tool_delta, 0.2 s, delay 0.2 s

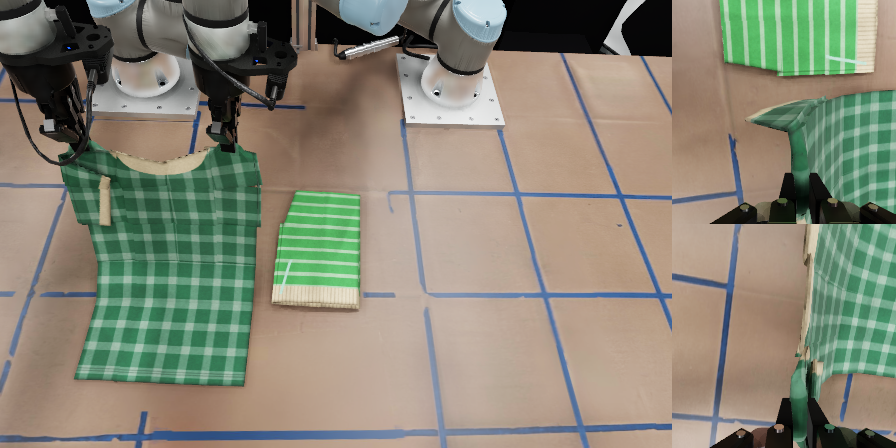R -357 563 455, 1 99 -11, 17 -11 -98, 12. L -132 563 466, -5 99 -11, -7 -11 -99, 11. Camera 810, 6 86 50, 100 -7 0

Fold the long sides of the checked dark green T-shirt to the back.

R501470517508501496488 L492469517507503503489
